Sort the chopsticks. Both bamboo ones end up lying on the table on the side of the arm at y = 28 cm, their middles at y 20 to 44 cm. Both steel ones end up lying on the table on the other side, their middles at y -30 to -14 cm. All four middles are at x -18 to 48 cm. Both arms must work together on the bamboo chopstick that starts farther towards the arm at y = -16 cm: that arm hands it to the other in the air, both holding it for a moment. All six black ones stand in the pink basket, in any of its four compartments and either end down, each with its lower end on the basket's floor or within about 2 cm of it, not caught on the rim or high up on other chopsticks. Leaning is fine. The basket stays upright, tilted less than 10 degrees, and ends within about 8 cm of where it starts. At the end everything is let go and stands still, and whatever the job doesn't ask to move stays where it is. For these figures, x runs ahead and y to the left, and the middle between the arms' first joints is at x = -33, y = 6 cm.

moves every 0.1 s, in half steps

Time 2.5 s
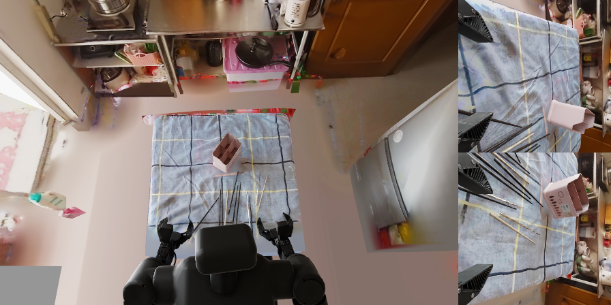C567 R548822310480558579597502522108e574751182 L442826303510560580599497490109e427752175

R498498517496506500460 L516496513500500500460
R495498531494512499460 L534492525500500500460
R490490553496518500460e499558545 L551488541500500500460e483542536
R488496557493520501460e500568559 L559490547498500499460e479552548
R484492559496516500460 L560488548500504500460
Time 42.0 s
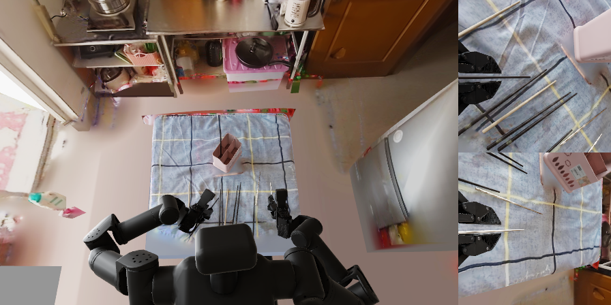C567 R554829330494577564600500509016e606762225 L475834315523591534582500443015e389758262

L518522526
L516530525
L510534519497500501500
L503530506
L501524503
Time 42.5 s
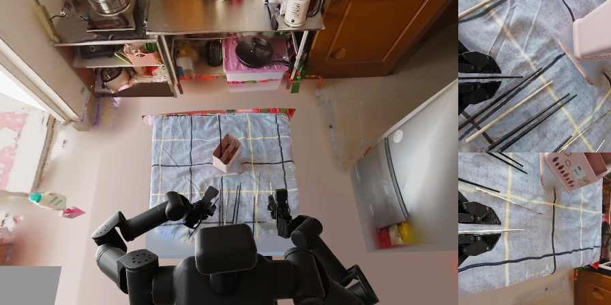C567 R554829330494577563600500509016e606762225 L478841319523591533582500442015e394761265

L498516499
L500512496
L501506498500500500492
L501504498500500500492
L501502498500500500487
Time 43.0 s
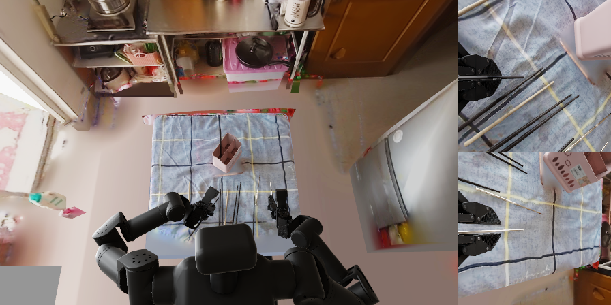C567 R554829330494577563600500509016e606762225 L478842319523591533582501442006e394761265

L499502497498500499492
hold
hold
hold
L498456499
L498412499
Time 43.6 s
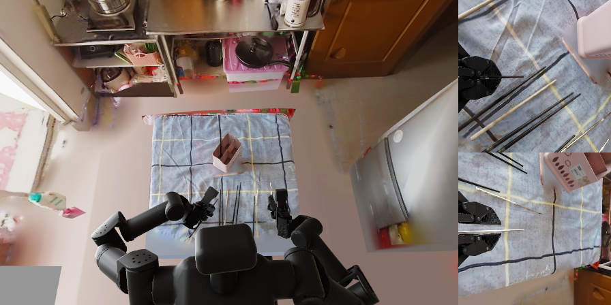C567 R554829330494577563600500509016e606762225 L477838317523592531582499443004e393761265

L502428513
L502472513e501502498
L499496502e503508495
hold
hold
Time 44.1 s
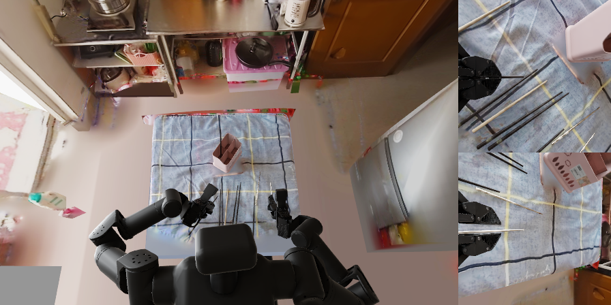C567 R554829330494577563600500509016e605763226 L478831319523592533582500442004e392759266

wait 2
R486500506500504500500 L501488503507496499496
R474498511500508500500 L501478503513494498496
R457496518502512501500 L503460504519492494496
R452498522502514501500 L502444508522490493496
R447502522501512503500 L505436512523488492496
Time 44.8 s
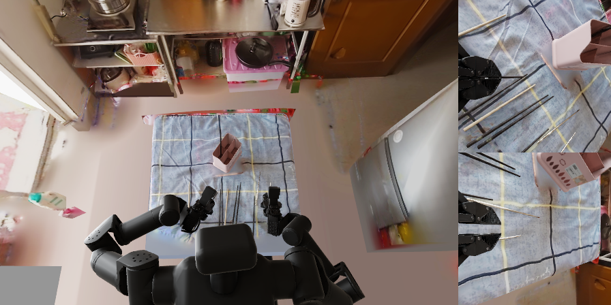C567 R547829333501577564600499499016e597770228 L478822321523585547586505448004e390759261

R454502523501512503500 L504434518524488493496
R460504519502510501500 L506436526524490493496
R464506517502510501500 L508436532524490493496
R476504510501506503500 L504460522514492496496
R479504509501504503500 L506464526512494495496
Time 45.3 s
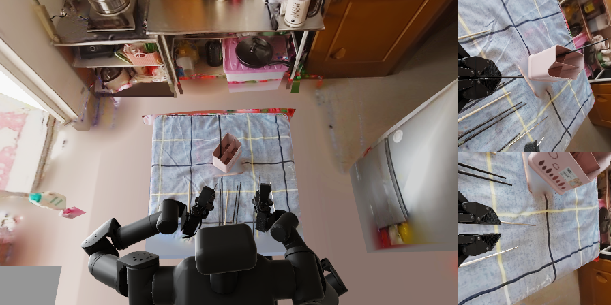C567 R540831336506577564600500492016e587777231 L479808328523574564590510457004e388759258

R481504510500506500500 L510452541517492493496
R481504510 L509454539516492495496e513514500
R484502509502504501500 L510458541514494496496e520518506
R487504507 L510458549516494495496
R484506505499504502500 L510456553516492495496
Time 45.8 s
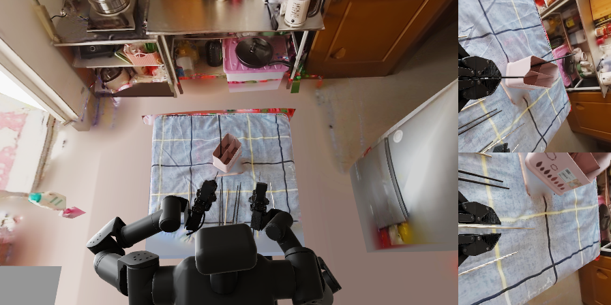C567 R536832337508577564599499488016e582779233 L482797338521563575593511464004e392762260

R489504508 L514458555514492494496
R489502508 L512454563516492495496
R491502504502502501500 L511454565518492496496
R494502503 L507468542511494497496
R495502502 L509474543509496496496
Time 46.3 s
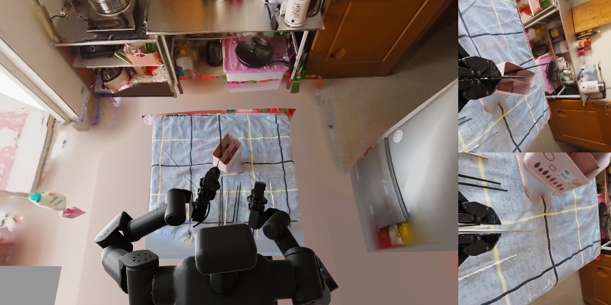C567 R535832338509576564599500486016e580780233 L485788351519553583595512471004e398764266

R496502503 L510468558514494496496
R495502502 L513462568516492495496
R496500503 L510474544511496497496
R496500503 L509478546511496497496e527512512
L514474559514494496496e534514516
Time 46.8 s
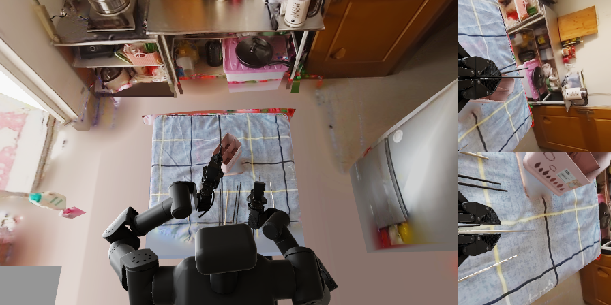C567 R534833338509576564599500486016e580780234 L487781365516542589597512477004e404766270

L514474567514492494496
Re509498509 L508480548509494496496
Re509498509 L511484547511496497496
L513478561515494497496
L515478569515492497496
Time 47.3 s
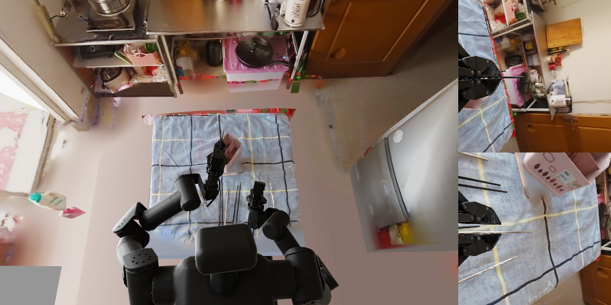C567 R534833339509576564599500486016e580780234 L490776380512530595598512484004e411767275

L511484542508496498496
L510486541511496497496
L512482558516492495496
L514486555514492494496
L514488558516492495496
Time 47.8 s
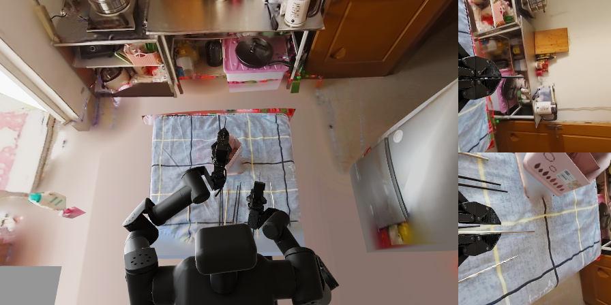C567 R534833339509576564599500486016e581780234 L493771392507518598599509492004e420768280

L512488566522490493496
L514492562523490494496
L512498554523490494496
L509502543522490493496
L506504535521490495496
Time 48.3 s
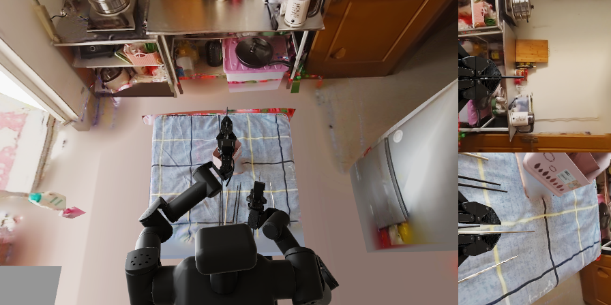C567 R534833339509576564599500486016e581780234 L495769406498496600600504502004e433769283

L506506523515492497496
L504510514508496498496
L501530503
L500552496e511498501
L501574489e514502499
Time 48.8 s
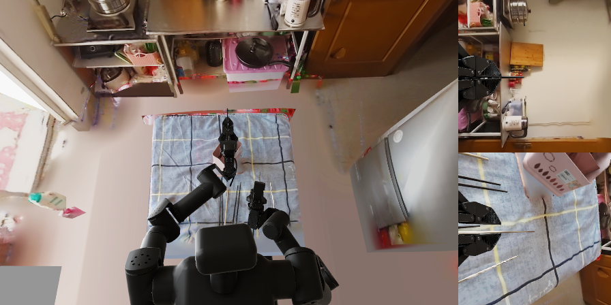C567 R534833339509576564599500486016e581780234 L496776407495491599600502505004e440769284

L501574489
L500564491
L499572488
L499574488
L500556491
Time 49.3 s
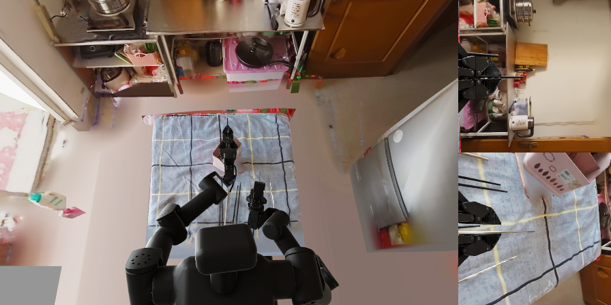C567 R534833339509576564599500486016e581780234 L496793405495491599600502505004e447770282

L501538494e512480524
L501522498e504472534
L506504501504502505521
L506496501504502505521
L504496502504500502518
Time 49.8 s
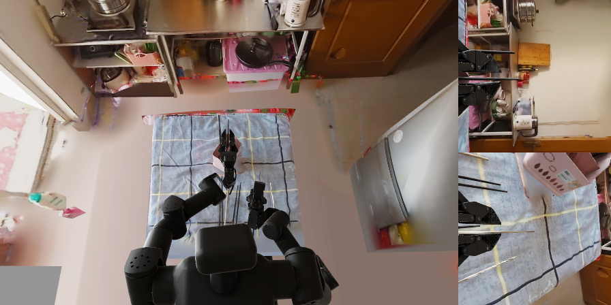C567 R534833339509576564599500486016e581780234 L496797404495491600600503505020e447766287

L501496503503500499507
L499480488498498499500
L502464476494498499500
L504456471494502499500
L505460473494504499500
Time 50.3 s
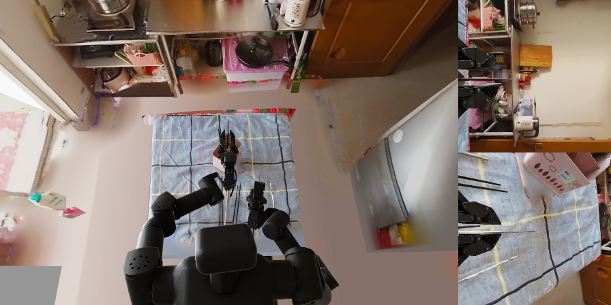C567 R534833339509576564599500486016e581780234 L496791399494495600600503506023e437765288

L505470478
L502476483496500498500
L503482486
L501484489496500500500
L500488491
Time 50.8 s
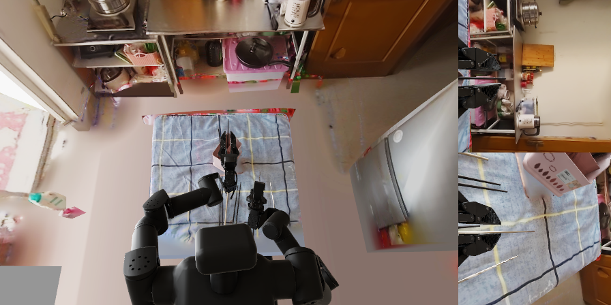C567 R534833339509576564599500486016e581780234 L496786395494499600600502506023e431763289

L499488493
L499490493497502501500
L498490492
L498490495
hold
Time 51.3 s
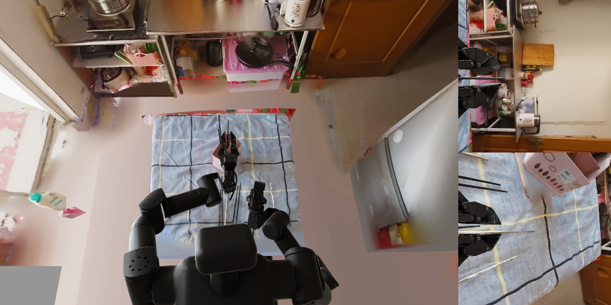C567 R534833339509576564599500486016e581780235 L497783394495500600600503505023e428762290

hold
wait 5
R503510515
R506520531
R506526531500502500500
R503528524
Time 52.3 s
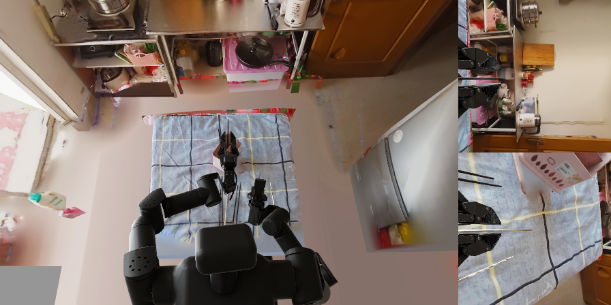C567 R536837343510576564599500485016e580781237 L496784394495500600600503505023e428762290

R499528511
R498524504
R496516500
R496510498
R497502501500500500491
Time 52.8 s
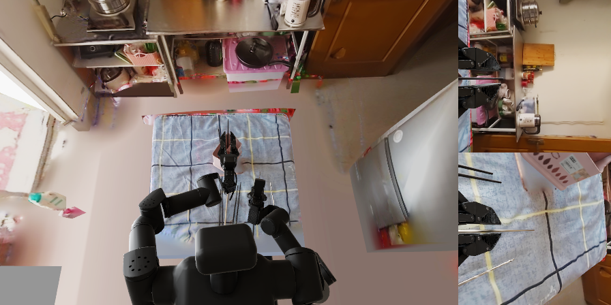C567 R536841344510576564599500485015e579781238 L496784394495500600600503505023e428762290

R498502499500500500491
R498502499500500500487
R498502499500500500493
R496458498e510496507
R496412498e511496513
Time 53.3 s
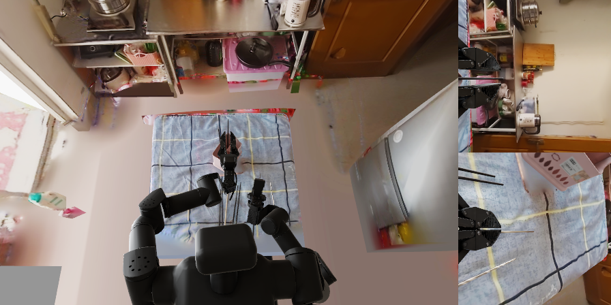C567 R535837343510578562599499485004e580781239 L496784394495500600600503505023e428762290

R502424510
R503468511
hold
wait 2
R523498492 L499508481492500498500
R546498482 L499514463483500498500
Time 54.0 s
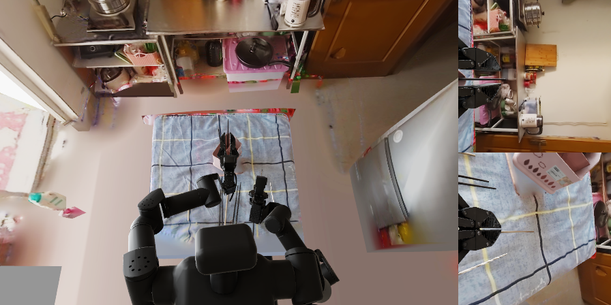C567 R538830343510576564599500485004e583780238 L496785391495504600600503505023e426762290

R564500473 L502520449480500499500
R570502472 L502522445479500498500
R572502471 L499526443478502499500
R551502477 L500516462485502499500e482518474
R549510476 L498520461485502499500e485522469
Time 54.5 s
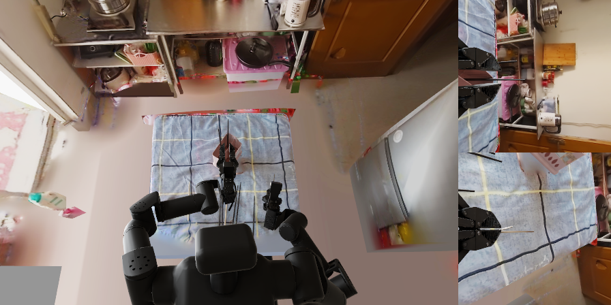C567 R553830338510576564599500485004e594773230 L496790380495521598600503504023e420763286

R555516473 L496530448479500498500
R572520468 L493534442474500497500
R545512479 L498516465486500497500
R533522486498500499498 L495520463485500499493e491518475
R527532487 L493534446476500498493e488522467
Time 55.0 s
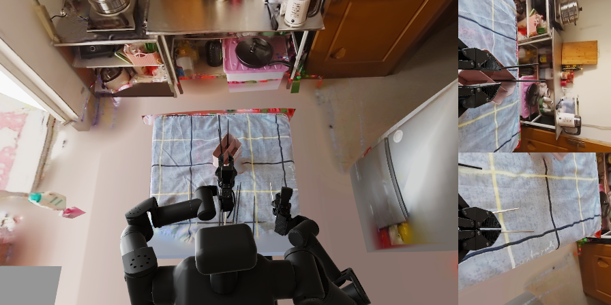C567 R564834333509576564599500486004e601766224 L494797368495538592600503504021e416765281

R534536484 L494536444477500497495
R521528486 L494534447477500497500
R513520493 L491540441474500497500
R506516497 L492534448478500499500e492518468
R502512496499500502514 L492536448476500498500e494520465
